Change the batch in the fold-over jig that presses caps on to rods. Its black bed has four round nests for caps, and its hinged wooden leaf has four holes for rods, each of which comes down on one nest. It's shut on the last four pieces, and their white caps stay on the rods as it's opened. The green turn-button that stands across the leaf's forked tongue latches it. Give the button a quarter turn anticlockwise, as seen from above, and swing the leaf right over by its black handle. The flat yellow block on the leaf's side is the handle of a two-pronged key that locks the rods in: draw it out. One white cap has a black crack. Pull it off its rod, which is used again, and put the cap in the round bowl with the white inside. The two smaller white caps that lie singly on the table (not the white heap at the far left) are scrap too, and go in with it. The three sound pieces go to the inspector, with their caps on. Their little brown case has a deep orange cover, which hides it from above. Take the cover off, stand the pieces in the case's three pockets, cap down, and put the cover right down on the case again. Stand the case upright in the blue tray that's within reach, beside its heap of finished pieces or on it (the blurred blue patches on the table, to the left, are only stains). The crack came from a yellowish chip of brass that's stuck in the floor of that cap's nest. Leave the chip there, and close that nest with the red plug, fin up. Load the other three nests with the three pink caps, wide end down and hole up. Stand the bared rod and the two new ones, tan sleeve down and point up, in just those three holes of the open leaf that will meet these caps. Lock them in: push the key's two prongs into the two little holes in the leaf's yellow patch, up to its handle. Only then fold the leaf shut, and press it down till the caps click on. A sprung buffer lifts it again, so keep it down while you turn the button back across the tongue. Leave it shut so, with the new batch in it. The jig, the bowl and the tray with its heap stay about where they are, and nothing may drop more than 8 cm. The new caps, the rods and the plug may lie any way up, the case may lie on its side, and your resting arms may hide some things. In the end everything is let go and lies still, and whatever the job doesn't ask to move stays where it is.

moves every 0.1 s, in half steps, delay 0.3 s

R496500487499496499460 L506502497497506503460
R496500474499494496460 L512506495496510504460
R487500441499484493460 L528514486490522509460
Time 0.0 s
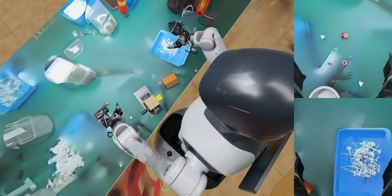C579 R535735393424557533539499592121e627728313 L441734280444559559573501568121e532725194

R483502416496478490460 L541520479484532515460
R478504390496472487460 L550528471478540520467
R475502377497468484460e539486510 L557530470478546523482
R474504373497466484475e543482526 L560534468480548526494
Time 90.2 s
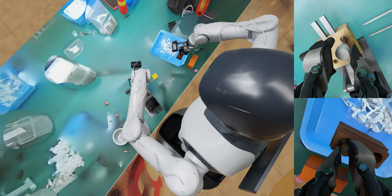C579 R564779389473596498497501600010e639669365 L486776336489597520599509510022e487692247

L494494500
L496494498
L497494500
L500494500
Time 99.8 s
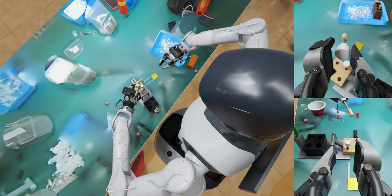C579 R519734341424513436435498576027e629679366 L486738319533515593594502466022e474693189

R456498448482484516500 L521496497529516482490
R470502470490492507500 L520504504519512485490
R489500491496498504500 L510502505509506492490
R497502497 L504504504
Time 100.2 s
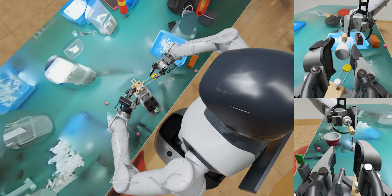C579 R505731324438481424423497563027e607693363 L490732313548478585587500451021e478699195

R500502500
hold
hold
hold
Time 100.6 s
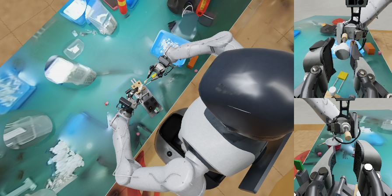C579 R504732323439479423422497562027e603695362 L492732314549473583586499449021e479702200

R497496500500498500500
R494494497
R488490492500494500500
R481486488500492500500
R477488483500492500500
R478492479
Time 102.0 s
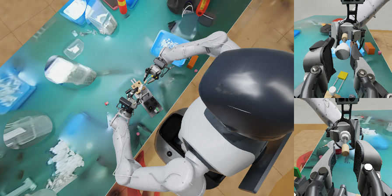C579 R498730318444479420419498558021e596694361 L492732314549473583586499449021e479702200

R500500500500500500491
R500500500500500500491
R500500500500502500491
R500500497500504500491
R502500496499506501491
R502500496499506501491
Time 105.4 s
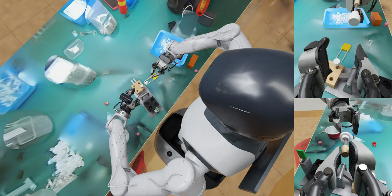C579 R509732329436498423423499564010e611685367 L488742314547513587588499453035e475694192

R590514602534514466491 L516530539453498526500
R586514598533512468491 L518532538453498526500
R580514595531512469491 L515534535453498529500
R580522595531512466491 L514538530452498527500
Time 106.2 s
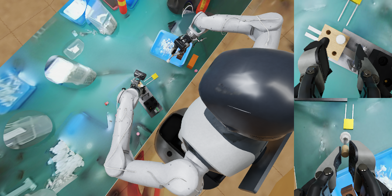C579 R544744368442564450435501576010e641666365 L492761325522583552590503457035e471689216

R564556577526510463491 L502522511475500514500
R551560559523510466491 L497512503485498508500
R540564544518508470491 L500502503
R526548523512504481491 L496498501
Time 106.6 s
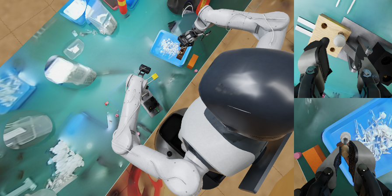C579 R561754387460587470442502582010e643663364 L493769327508597524590504457035e476689236

R512530508506502489491
R504514502
R501506499
hold
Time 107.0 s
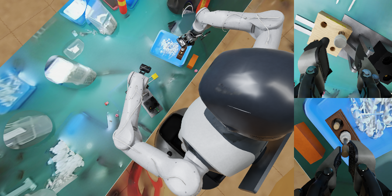C579 R568765395475595483447501585010e639663366 L493770327505598520591504458035e478688239

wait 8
L501506501
R499502499 L500512503
R499504499499500499491 L501514501
R499506499 L503516500
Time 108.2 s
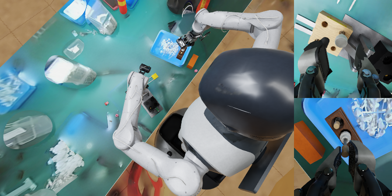C579 R568766395476596484447502585010e639664366 L492770327505598520591504458035e478688240

R499506499 L503518500
R500506497 L503518500
R499504499 L501516499
R499508499 L503514500
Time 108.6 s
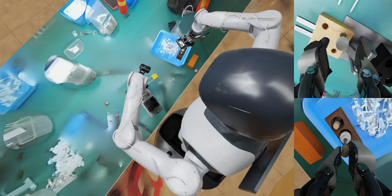C579 R568767395477596483447502585010e638664366 L492772328505598520591504458035e479689240

R497512500 L501512499
R499514499e484496506 L504512499
R499514499e484494506 L503514497
R499512501 L504514499
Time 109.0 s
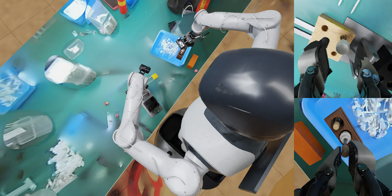C579 R568768395477596483447502585010e637664367 L492775328505598520591504458035e480690241

R497508500 L501512499
R499510499 L503508500
R499512499 L501506499
R500514500 L503506497
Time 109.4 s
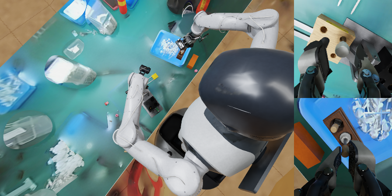C579 R568771395477596483447502585010e635664368 L492776328505598520591504458035e481690241

R499514499 L503506497
R499514499 L501506499
R499514499 L501506499
R500514500 L501506499
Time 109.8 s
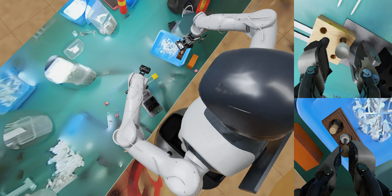C579 R568774395477596483447502585010e634664368 L492777328505598520591504458035e481690241

R499510499 L504504499
R499510499 L504504499
R499512499e483496505 L504504499
R499514499e481496506 L504504499
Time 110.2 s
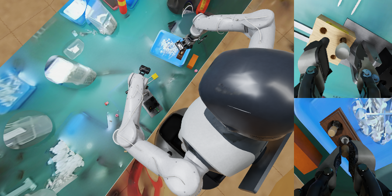C579 R568776395477596483447502585010e632665368 L492778328505598520591504458035e481691241

R499508501 L501504499
L501502499500500500475
L501502499500500500475
L501502499500500500485
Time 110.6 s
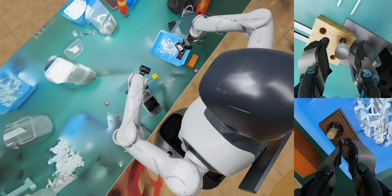C579 R568779395477596483447503585010e630665369 L492778328505598520591504458035e481691241

L501502499500500500490
L501502499500500500490
L501502499499500499490
hold
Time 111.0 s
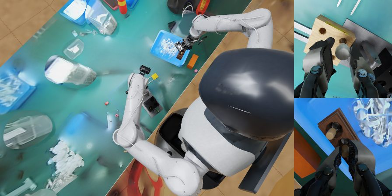C579 R568779395477596483447502585010e630665369 L492778328505598520591504458022e481691241

L500500497
L500498497
L499496496
L499496499
L497496500
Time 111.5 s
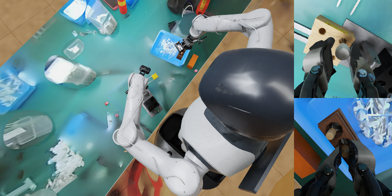C579 R568779395477596483447502585010e630665369 L492778328505598520591504458022e481691242

L499496499
hold
hold
hold
L499498501
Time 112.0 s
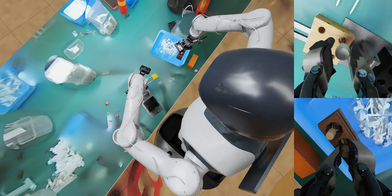C579 R568779395477596483447502585010e630665369 L492778328505598520591504458022e481691241

L499500501501500501490
hold
L499500501504500502490
hold
L499502499
L499498501
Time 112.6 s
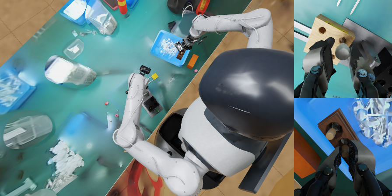C579 R568779395477596483447502585010e630665369 L492777328505598521591505458022e481691241

hold
L499496501
L499492501
L499490501
L497490503
L497490503
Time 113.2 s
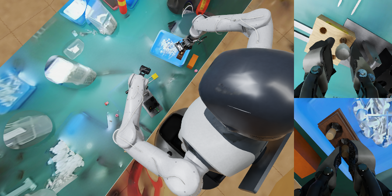C579 R568779395477596483447502585010e630665369 L492777328504597522591505458022e480691240

L497490503
L497488503
L497490503
L497492503
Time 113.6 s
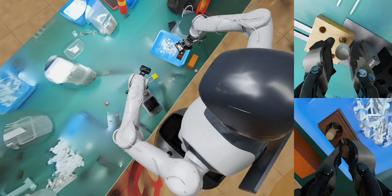C579 R568779395477596483447502585010e630665369 L492777328504598522591505458022e480691240

L496494501
L496494501
L497494503
L497494503
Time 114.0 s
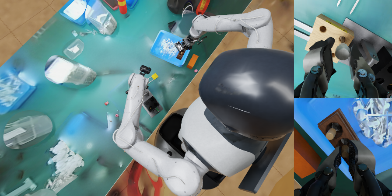C579 R568779395477596483447502585010e630665369 L492776328505598522590505458022e480690240

L497496503
L497496503
L497496503
L497496503
L497496503
L497496503
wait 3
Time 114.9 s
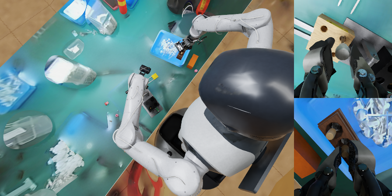C579 R568779395477596483447502585010e630665369 L492775328504597522591505458022e480690240

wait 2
L501502499
L501504499
L501508499500500503490
L503512497
L506516495
L504518496
L503518494
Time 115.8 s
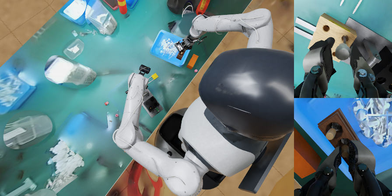C579 R568779395477596483447502585010e630665369 L491775328503597522591507458022e480690240

L504516496
L505514493
L504508496
L504508496
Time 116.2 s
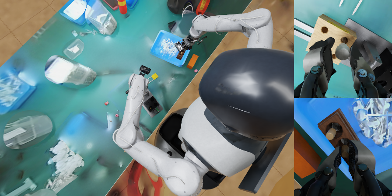C579 R568779395477596483447502585010e630665369 L492777328503597522591507458022e480691240

L504508496
L503508494
L503508494
L503508494
L503508494
L503508494
L503506494
L503506494
L500502497
L499498501
L497496500
L497494500
L499494501
L500494503
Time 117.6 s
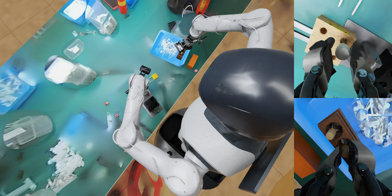C579 R568779395477596483447502585010e630665369 L492778328503597522591506458021e481691240

L500494503
L500496503
hold
hold
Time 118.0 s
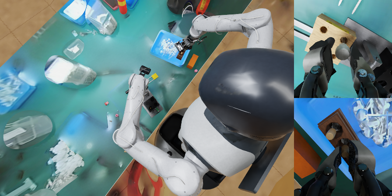C579 R568779395477596483447502585010e630665369 L492777328503598522591506458021e480691240

hold
hold
L501500499
hold
L501500499
L500498500
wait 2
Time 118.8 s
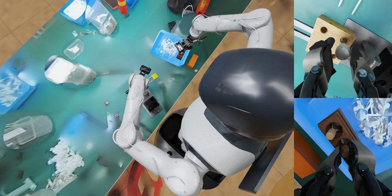C579 R568779395477596483447502585010e630665369 L492777328503597522591506458021e480691240

L499498501
L499498499
L499498499
L500498497
hold
L501498501
hold
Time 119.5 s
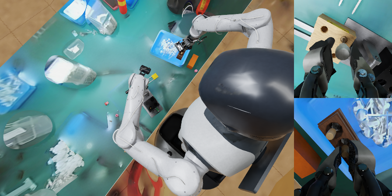C579 R568779395477596483447502585010e630665369 L492776328503598522591506458021e480690240

L500498503
L499498501
L497496500
hold
L500498500
L501498499
hold
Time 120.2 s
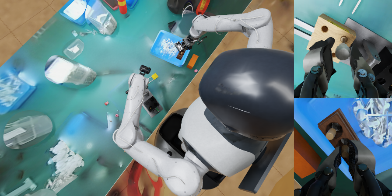C579 R568779395477596483447502585010e630665369 L492776328503598522591507458021e480690240

hold
hold
hold
hold
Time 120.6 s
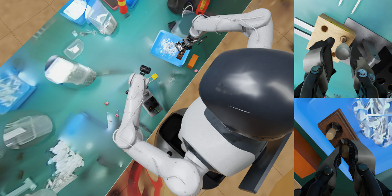C579 R568779395477596483447502585010e630665369 L492775328503598522591506458021e480690240

hold
R500500500500500500514 L500496500
R500500500500500500511 L500494500
R500494500500500500507 L500488500
R500488500 L500482500
R495464494497498506500 L500472503504500499490
R489442491492498512500 L500466503510500496490
R473418479486496526500 L499458499522502488490
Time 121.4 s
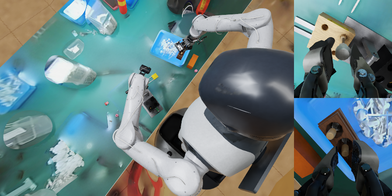C579 R568778395477596483447503585020e630664369 L492774328503598522591506458021e479690239

R459406464481492536500 L497454497533504483490
R445412448478490539500 L495454486542506478490
R434424436475490538500 L497452479548506473490
R427438423473490538508 L490454471550506471490
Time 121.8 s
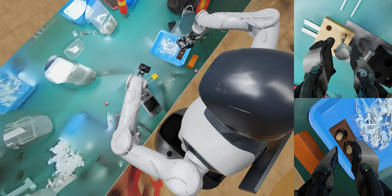C579 R564766390467591474443503582020e636662367 L492765329509594534590507458021e475688232

R425448417471490540508 L489458467548506473490e504520391
R421458410470488538505 L488462463547504471490e515522403
R418464407468486537500 L489464461547504468490
R420470405470486535500 L488466457547506468490
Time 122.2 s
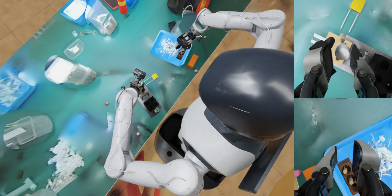C579 R550749376445570455437501578024e639662366 L491754327528572563589505455021e470690210

R424476410470488533500 L485468457547506468490
R423480406467488532500 L485472457545504470490
R420482403466488534500 L489476458543504470490
R419486398464486532500 L499478466543506470490
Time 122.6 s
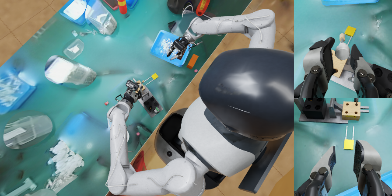C579 R533740358433540437431499573027e631666369 L490743320545536582587503451021e473693195

R416488398464486532500 L507476478543506470490
R421492404467486530500 L515484492535506473490
R428496409468488527500e411586464 L517492501528504477490
R451500437478492517500e444568467 L517500504516504485490
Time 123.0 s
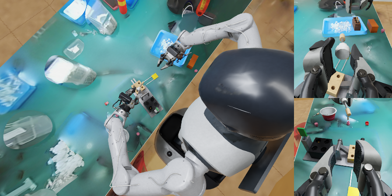C579 R516734339433505426426497567027e614675370 L489734313552496585585501448021e477698194

R471504462487496509500 L511506503507502493490
R488502487496498504500 L506504503
R495500494 L504504502e493494507
L504504499e493492504
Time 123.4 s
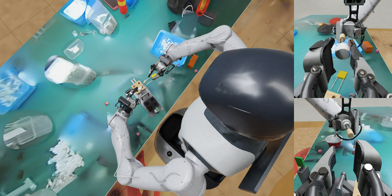C579 R505732324439481423422497562027e599688365 L491731313553473581584500445021e481704201

L503504497
hold
hold
hold
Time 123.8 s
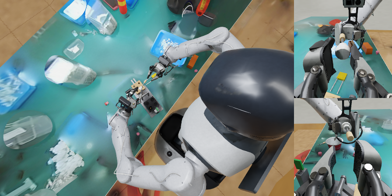C579 R504732323440479423422497562027e597689364 L492732314552472581584500445021e480703202

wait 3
R497498500500498500500
R494496497500494500500
R488492492500490500500
R481490488500486500500
R478492482500488500500
R478496479500494500500
